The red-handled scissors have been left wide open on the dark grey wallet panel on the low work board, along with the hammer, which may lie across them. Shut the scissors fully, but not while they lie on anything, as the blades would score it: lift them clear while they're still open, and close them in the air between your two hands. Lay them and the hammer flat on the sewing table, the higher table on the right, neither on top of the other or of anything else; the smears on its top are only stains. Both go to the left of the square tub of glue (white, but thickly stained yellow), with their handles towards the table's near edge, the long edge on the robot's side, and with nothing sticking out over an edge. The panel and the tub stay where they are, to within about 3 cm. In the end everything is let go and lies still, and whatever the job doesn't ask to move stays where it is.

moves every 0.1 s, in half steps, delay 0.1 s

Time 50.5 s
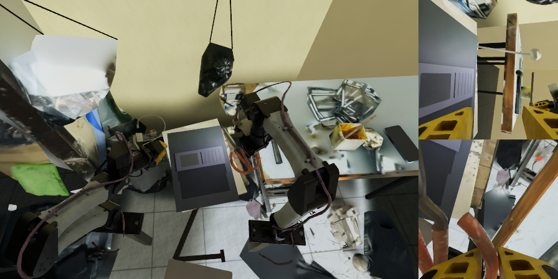C560 R548689351501600499583500555012 L464697357574530561529405511041

R656486527500534500490 L531476464501528487500
R654494538502532499490 L528476467502524488500
R652496550504532498490 L525476470502522488500
R647512563504530498490 L524476473502520488500
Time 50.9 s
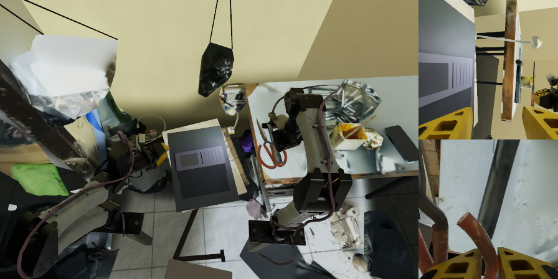C560 R574686353500600497594501534012 L465697355577530556530405510041

R646524566502528499490 L524476473502518488500
R625546563504520498490 L522476474502518488500
R606560563506514498490 L522476476502518488500
R575570556507506495490 L522476476501518487500
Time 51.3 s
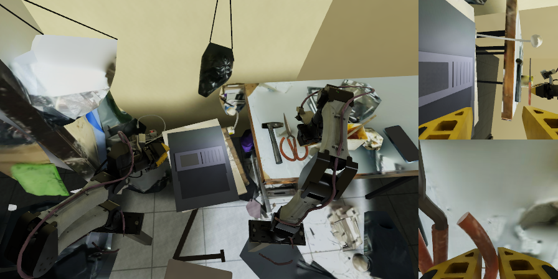C560 R595690359498600495599502517012 L465697355578530555530405510041

R555572551508500494490 L522476476501518487500
R536566539507498495490 L522476476501518487500
R527560530507500495490 L522476476499518487500
R526546526505502496490 L522476476501518487500
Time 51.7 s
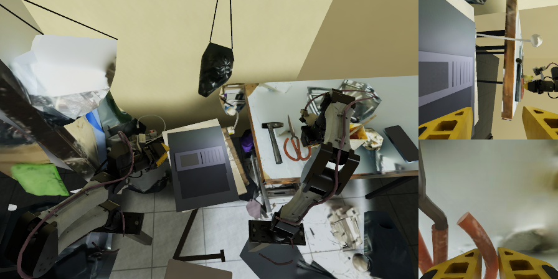C560 R601698363499600496599502517012 L465697355578530555530405510041

R522538523505502496490 L522476476501518487500
R522526521505502496490 L522476476502516488500
R520524518 L522476476500516489500
R519520516 L521476476502516488500
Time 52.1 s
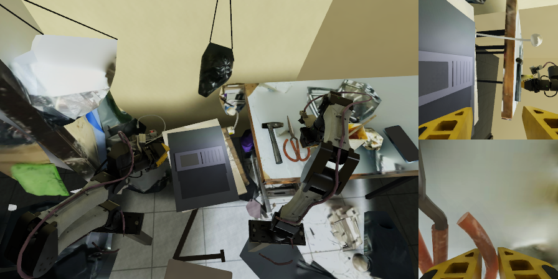C560 R602701364499600497599501517012 L465697355578530555530405510041

R519520516 L520474479501516487500
R519520514 L520474479501516487500
R519520514 L521474476501516487500
R518520512 L522474476502516488500
R518518512 L521474476502516488500
R516518513 L521474476502516488500
R516518513 L521474478501516487500
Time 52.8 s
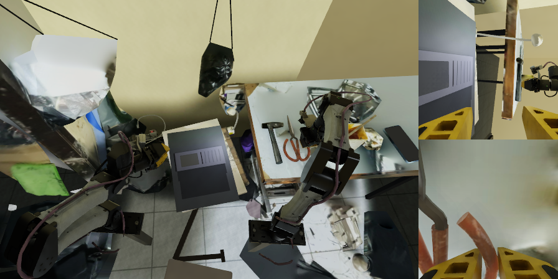C560 R602702364499600498599501517012 L465697355578530555530405510042

R516518513 L521474478501516487500
R516518513 L521474478501516487500
R516518513 L521474478501516487500
R516518513 L523474478502516488500
R515518511 L523474478501516487500
R513514510 L520474479502516488500
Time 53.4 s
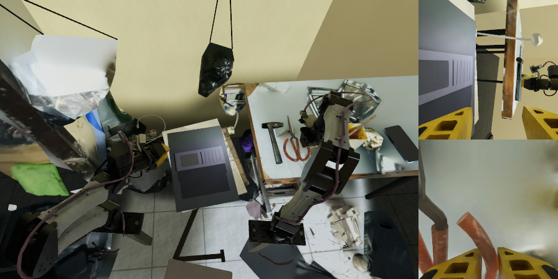C560 R602702364499600498599501517012 L466697355578530555530405510042

R513512510 L518476480502514488500
R513512510 L518476482502514488500
R511512511 L518476482502514488500
R511512511 L518476482502514488500
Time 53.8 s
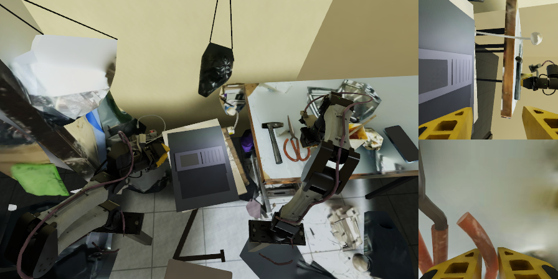C560 R602702364498600498599502516012 L466697354579530554529405510042

R511512511 L518478482502514488500
R511512511 L518478482502514488500
R511512511 L518476482502514488500
R511510511 L518478482502514488500
R511510511 L518478482502514488500
R510510509500500496517 L518478482502512488500
R510510509500500496517 L518478482503512490500
R507508508500500496515 L517478482503512490500
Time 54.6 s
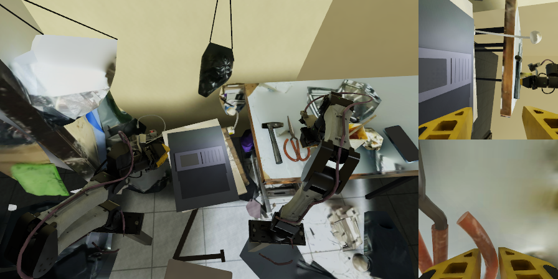C560 R603703365499600498599502516021 L466697354579530554529405510042

R500500500 L515478483503512490500
R498488501 L515478485503512490500
R498476501 L515480483503512490500
R498444501 L517480482503512490500
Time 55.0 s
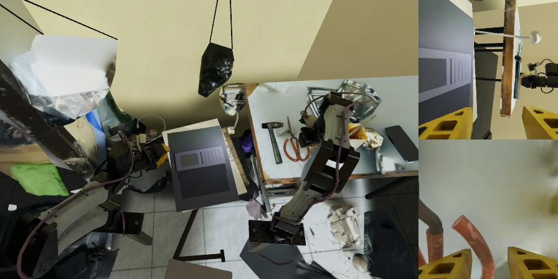C560 R603703365500600498599501516029 L466697354579529554529405509042

R497412499 L517480482503512490500
R490390496509500501500 L517480482503512490500
R478386483510500504500 L515480485503512490500
R464384469522500511532 L515480485503512490500
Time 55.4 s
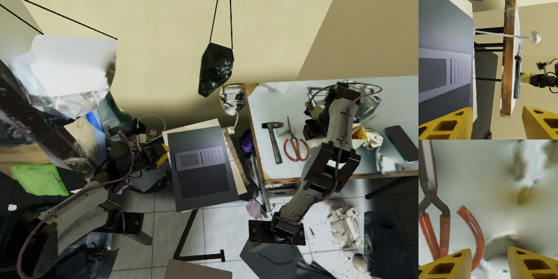C560 R605692368502600503599497516029 L466697354579529554529405509042

R451368466535500512532 L515480483503512490500
R452378468539500510517 L517480482503512490500
R459394474536500509500 L517480482503512490500
R470434484523498508500 L517480482503512490500
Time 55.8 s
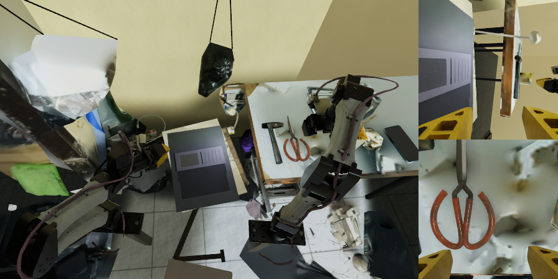C560 R600676365500598518599497516060 L466697354579529554529405509042

R480468493512498508500 L515480485503512490500
R488482496507500506500 L515480485503512490500
R490482496506500504500 L515482485501510491500
R490482497 L514482486501510491500
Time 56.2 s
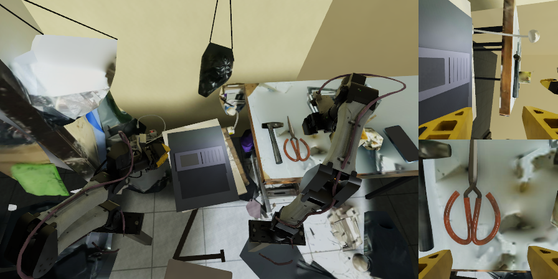C560 R598672364498597523599499516060 L466696354580529553528405509042

R490484496 L514484486501510491500
R492482497 L514484486501510493500
R492482497 L512484487501510493500
R492482497 L512484487501510493500
R492484497 L512484487501510493500
R490482497 L512484487501510493500
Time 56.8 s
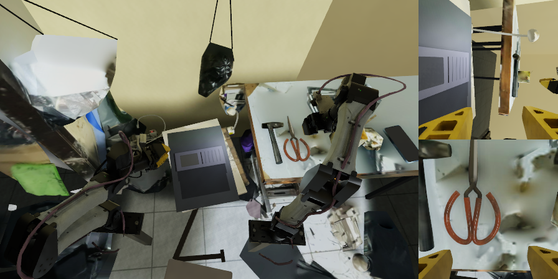C560 R598672364497597523599499516060 L466696354580528553528404509042

R492484497 L512486487501508493500
R492484497 L511486489501508493500
R494484496 L510488492500506494500
R494484496 L510490492500506496500
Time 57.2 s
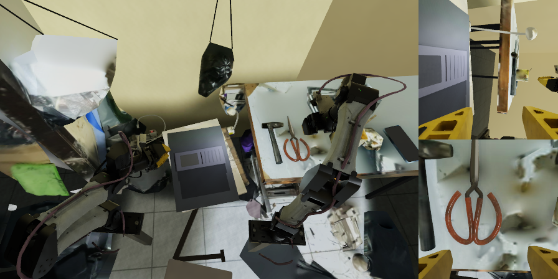C560 R598672364497597523599500516060 L467695353581527552527404508042

R494484496 L510490492500506496500
R494484496 L510492492500506496500
R494484496 L508492493500506496500
R495484498 L508490493500506496500
R497486497 L510490492500506496500
R497490499 L508492493500506496500
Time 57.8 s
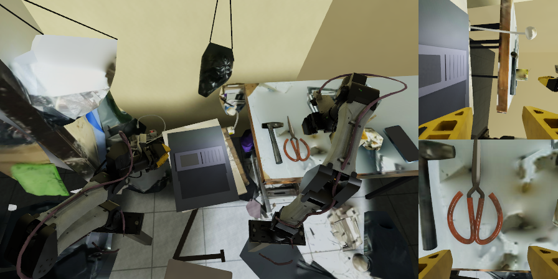C560 R598670364496597524599500516060 L467695353581527552527404508042

R497496499 L508492493500506496500
L508492493500506496500
L508492493500506496500
L508490493500504496500
L507492495
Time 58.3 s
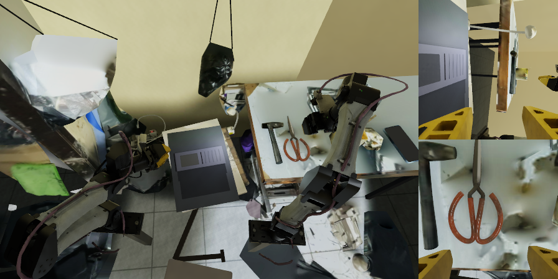C560 R597670363496597524599500516060 L467695353582527551527404508042

L505494496
L505494496
L505496496
L505496496
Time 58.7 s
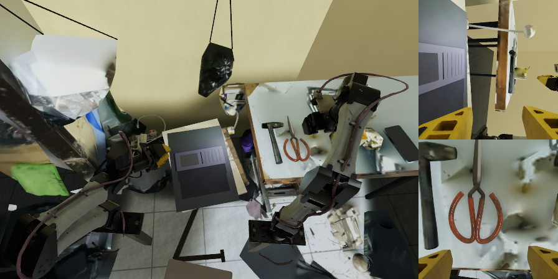C560 R597670363497597525599500516060 L467695353582526551526404508042

L505496496
L505496496
L503496497
L503496497
L503496497
L503496497
L503496497
L503496497
L503498497
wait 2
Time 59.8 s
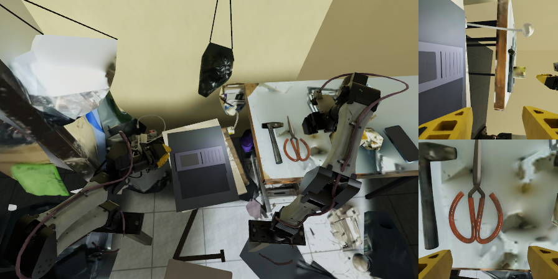C560 R597670363497597525599500516060 L468694352583526550525404508042

hold
hold
hold
hold
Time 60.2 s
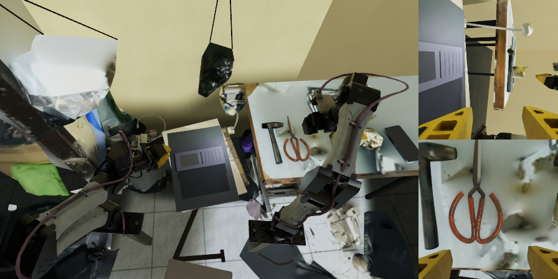C560 R597670363497597525599500516060 L468694352583525550525403508042

done
